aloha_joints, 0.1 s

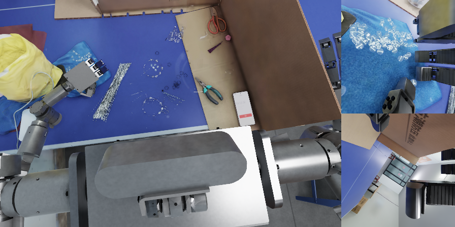R joints -157 58 -72 122 8 87 158, 263 -500 345, 94 0 -34, -34 1 -94, 124, tips -60 -28 152, -103 -170 146, -78 -190 142, -5 -90 64. L joints -89 -49 -71 80 -144 -50 -33, 452 313 12, 27 12 -96, 82 -55 16, 15, tips -57 95 115, -56 113 112, -32 136 121, -11 105 32. Camera 65 -2 910, 17 -2 -99, -12 -99 0
[-1.546, -0.863, -1.244, 1.389, -2.514, -0.878, -0.579, 0.12, -0.057, 0.095, 0.115, -0.056, 0.113, 0.112, -0.032, 0.136, 0.121, -0.011, 0.105, 0.032, -2.746, 1.019, -1.253, 2.123, 0.145, 1.517, 2.766, 1.00, -0.060, -0.028, 0.152, -0.103, -0.170, 0.146, -0.078, -0.190, 0.142, -0.005, -0.090, 0.064]

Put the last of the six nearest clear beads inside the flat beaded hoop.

[-1.547, -0.868, -1.244, 1.379, -2.514, -0.883, -0.572, 0.13, -0.057, 0.095, 0.116, -0.056, 0.113, 0.112, -0.032, 0.136, 0.121, -0.011, 0.105, 0.032, -2.746, 1.019, -1.253, 2.123, 0.145, 1.517, 2.766, 1.00, -0.060, -0.028, 0.152, -0.103, -0.169, 0.146, -0.079, -0.190, 0.142, -0.005, -0.090, 0.064]
